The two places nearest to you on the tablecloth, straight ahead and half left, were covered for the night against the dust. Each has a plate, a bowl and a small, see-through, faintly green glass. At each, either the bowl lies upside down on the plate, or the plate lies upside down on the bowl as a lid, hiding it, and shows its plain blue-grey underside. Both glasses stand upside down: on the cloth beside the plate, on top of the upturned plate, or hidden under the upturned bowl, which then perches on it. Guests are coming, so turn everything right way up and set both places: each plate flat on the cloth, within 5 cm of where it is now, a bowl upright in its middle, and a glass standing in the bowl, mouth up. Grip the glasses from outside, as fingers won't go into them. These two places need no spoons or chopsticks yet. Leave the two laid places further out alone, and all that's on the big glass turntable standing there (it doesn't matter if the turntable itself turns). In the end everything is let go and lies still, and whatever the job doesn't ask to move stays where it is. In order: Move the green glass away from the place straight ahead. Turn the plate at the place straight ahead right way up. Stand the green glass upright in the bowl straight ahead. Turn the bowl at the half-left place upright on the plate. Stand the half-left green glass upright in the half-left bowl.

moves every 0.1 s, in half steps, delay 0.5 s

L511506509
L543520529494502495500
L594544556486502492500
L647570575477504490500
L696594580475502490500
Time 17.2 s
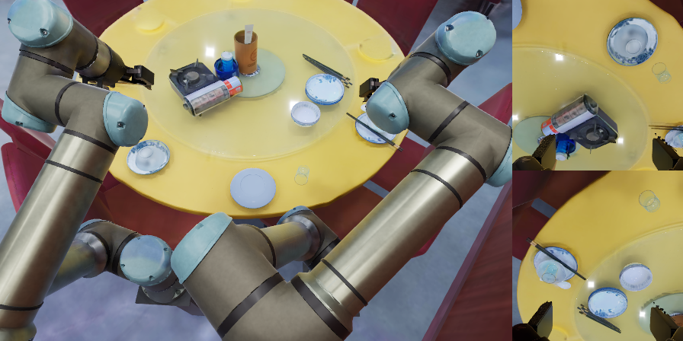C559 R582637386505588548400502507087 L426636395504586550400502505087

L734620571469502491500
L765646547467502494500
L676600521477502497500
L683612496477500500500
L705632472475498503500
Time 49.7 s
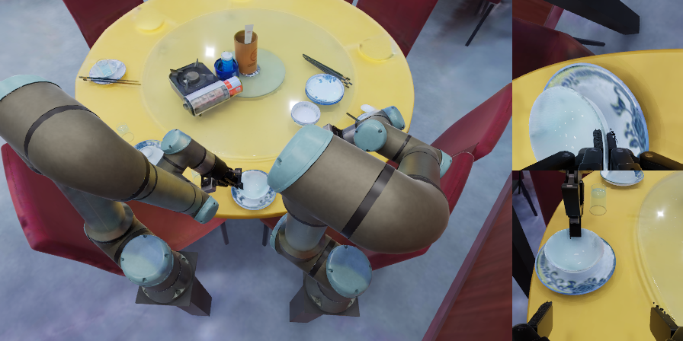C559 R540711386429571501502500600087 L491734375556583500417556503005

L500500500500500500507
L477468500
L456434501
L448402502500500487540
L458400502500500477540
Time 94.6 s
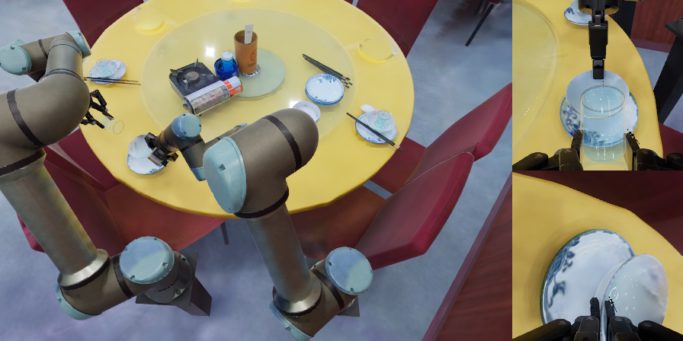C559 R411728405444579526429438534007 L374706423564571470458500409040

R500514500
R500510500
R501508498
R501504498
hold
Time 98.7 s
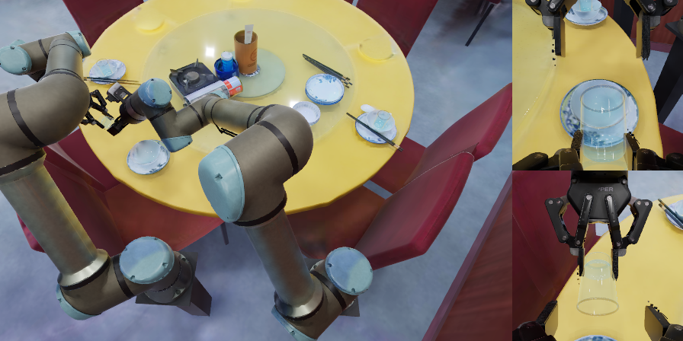C559 R387697416436571530543500590079 L374706423564571470458500409040

R479522511
R477522510
R484518508
R487512507
R495506503
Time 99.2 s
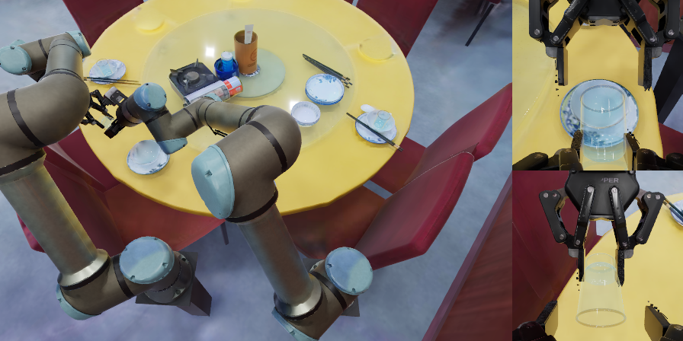C559 R382702418436571530543500590079 L374706423564571470458500409040

R495504503
R499502502502500501460
R499502502502500501460
R499500502502500501460
R499502502500500500460
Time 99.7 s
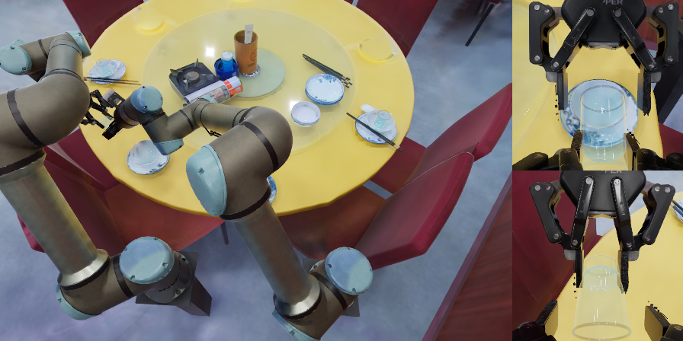C559 R379706419436571530543500590079 L374706423564571470458500409040

R499502502500500500460
R499502502500500500460
R499502502500500500460 L501500498500500500532
L501498498500500500532
L503498500500500500532
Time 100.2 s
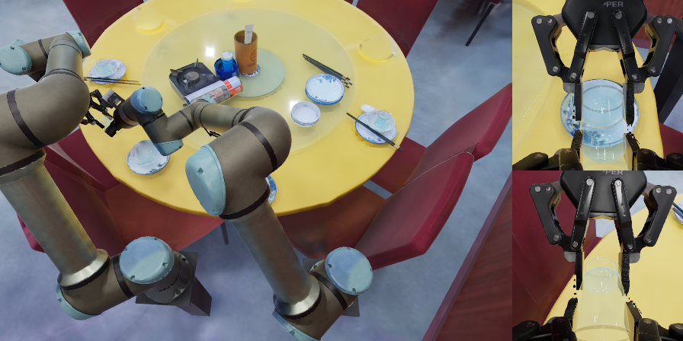C559 R379706420435570531543500590045 L374706423564571470458500409040

L502500501498500499526
R507488498 L487486507500500500529
R515476494 L473470515500500500516
R523464490 L461460518500500500516
R520460490 L461462518
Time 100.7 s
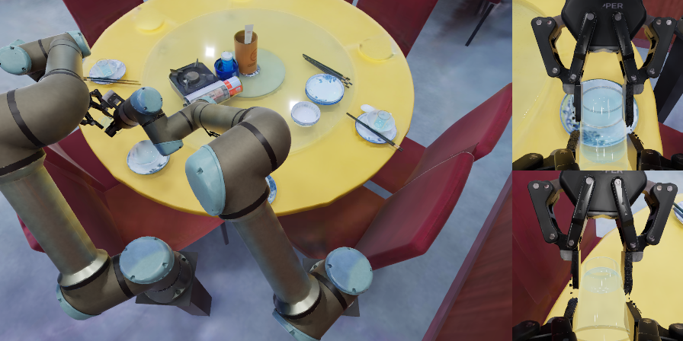C559 R378706420435570531543500590045 L374706423564571470458500409059

R520462490 L461462518
R520464490 L462462519
R515476494528468487490 L476478512
R507488495558436472490 L489494504
R501496498581414462490 L500506500
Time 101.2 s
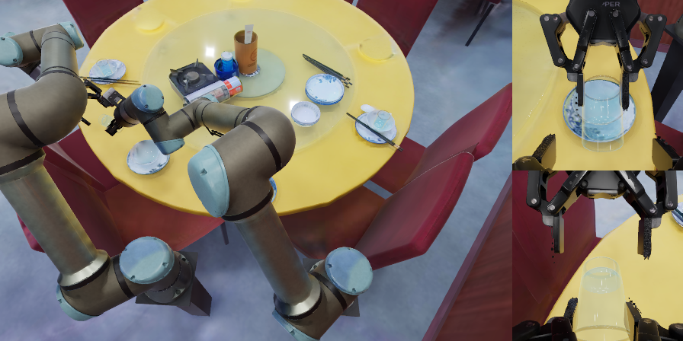C559 R381701418435570531543500590045 L368699425564571470458500409087

R500496500580414463490 L500504500
R500494500580414463490
R500496500580414463490
R500496500581414462490
R500494500581412462490
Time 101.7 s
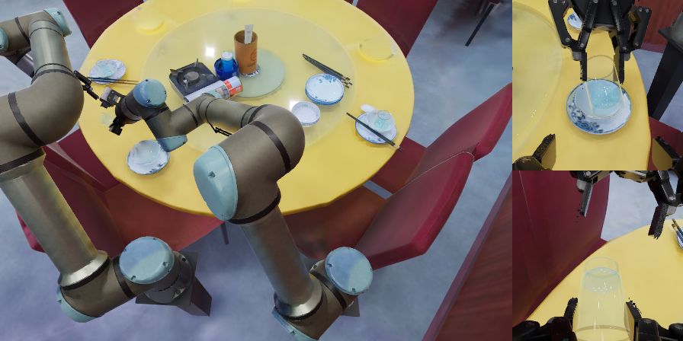C559 R384698417436570530511470595045 L363694428564571470458500409087

R500498497581412462490
R500494500580414463490
R500494500580414463490
R501498498580414463490
R501498498580412463490
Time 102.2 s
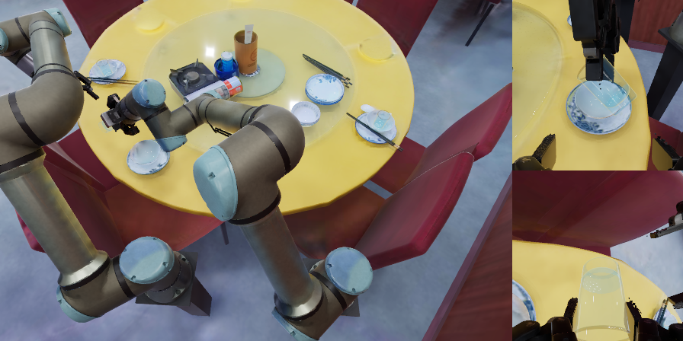C559 R384698417436570531443430543045 L363694428564571470458500409087

R501496498580414463490
R500496500581414462490
R500496500581414462490
R498496499551444477490
R500498500522476492490
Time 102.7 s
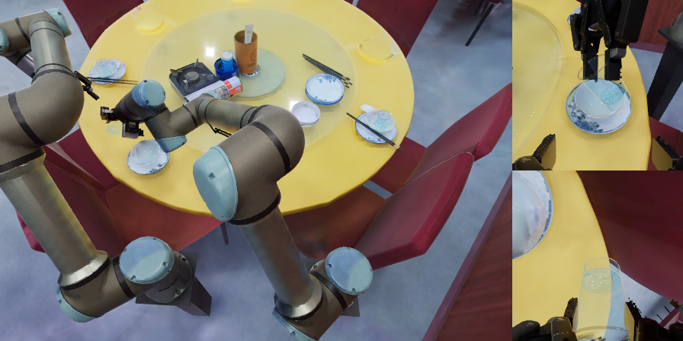C559 R384697417435570530426452453045 L363694428564571470458500409087

hold
hold
hold
hold
hold
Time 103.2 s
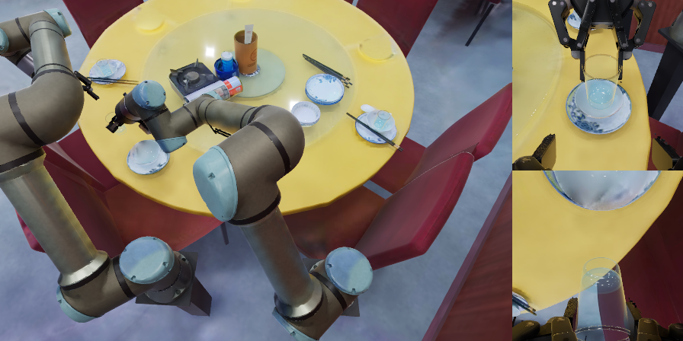C559 R384697417435570531457500410045 L363694428564571470458500409087

hold
R518524494
R558578474500500497490
R597622454
R593608453
R551554474
R513512493
R500496500
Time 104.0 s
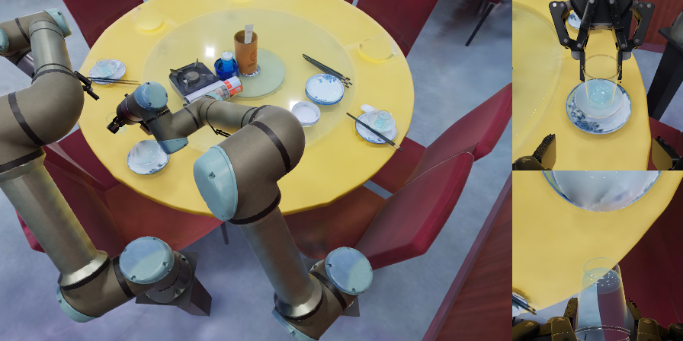C559 R387702416435570530457500410045 L363694428564571470458500409087

R500496500
R500496500
R500496500
hold
hold
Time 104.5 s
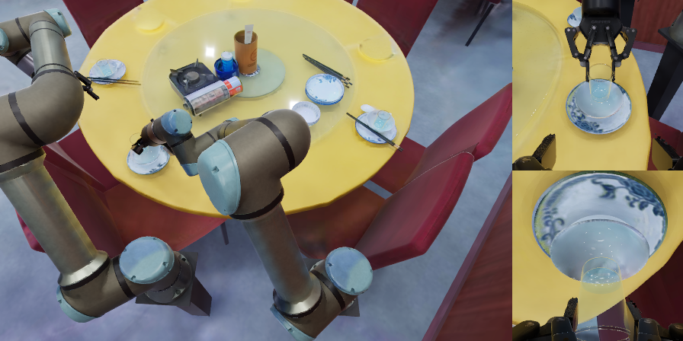C559 R399716410436571530457500410045 L363694428564571470458500409087

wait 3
R500512500
R502522501
R502534501
R502536501
R500536500
R502536501
R500536500
R500536500
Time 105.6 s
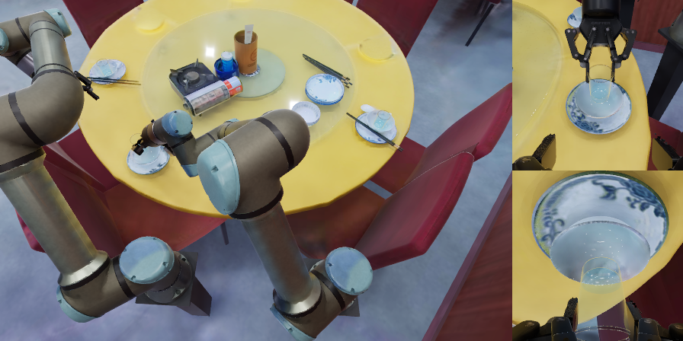C559 R399718410436570531457500410045 L363694428564571470458500409087

R501528498
R501522498
R501514498
R500512500
R500508500
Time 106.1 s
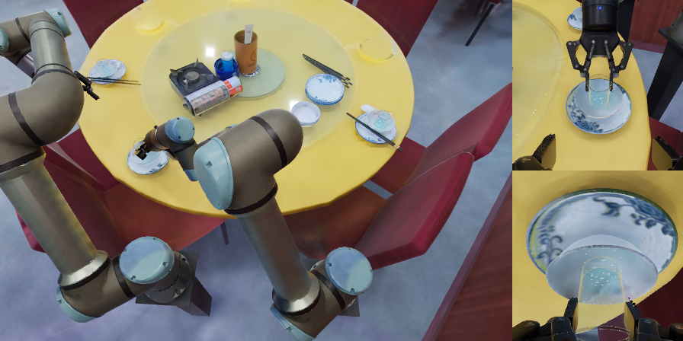C559 R399725410436570531457500410045 L363694428564571470458500409087

R500508500
R500504500498500499524
R500504500498500499524
R500502500498500499524
R499498502500500500517
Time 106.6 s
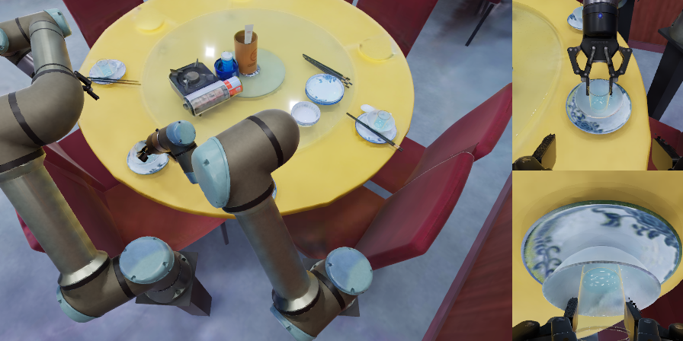C559 R399728410436570531457500410045 L363694428564571470458500409087

R527466488500500500521
R557434473500500500518
R580410463500500500518
R580410463500500500505
R550444478
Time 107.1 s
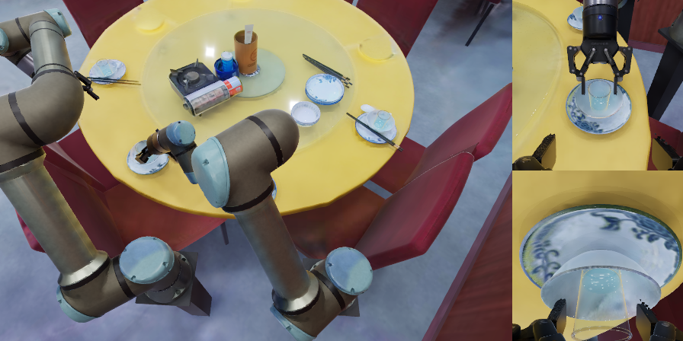C559 R400729410436571530457500410069 L363694428564571470458500409087

R521476489
hold
hold
hold
hold
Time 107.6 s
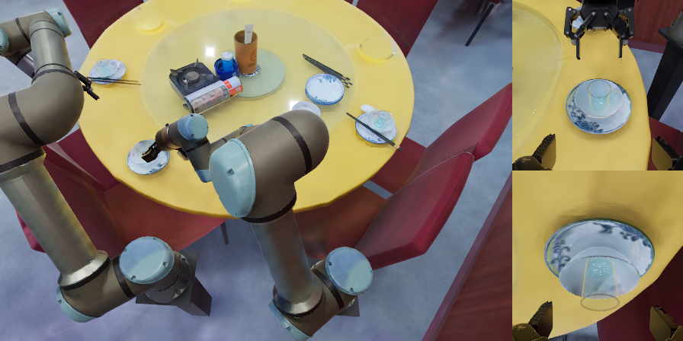C559 R414712404436571530457500410087 L363694428564571470458500409087

hold
hold
hold
hold
hold
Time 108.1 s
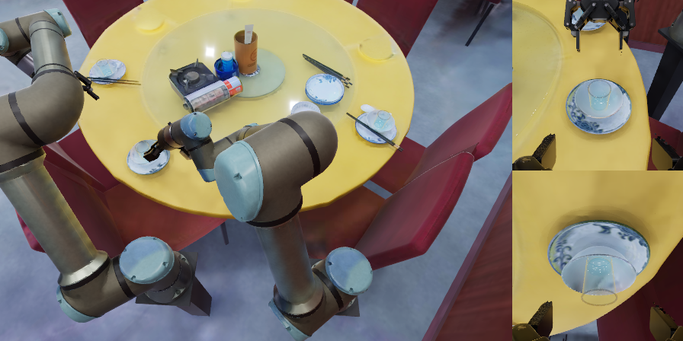C559 R414713403436571530457500410087 L363694428564571470458500409087

hold
hold
hold
hold
hold
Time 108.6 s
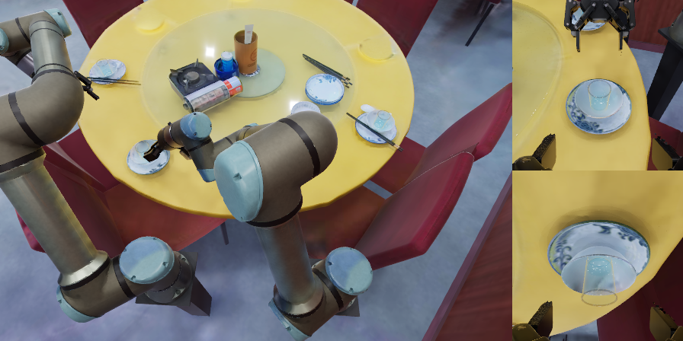C559 R414713403436571530457500410087 L363694428564571470458500409087

done
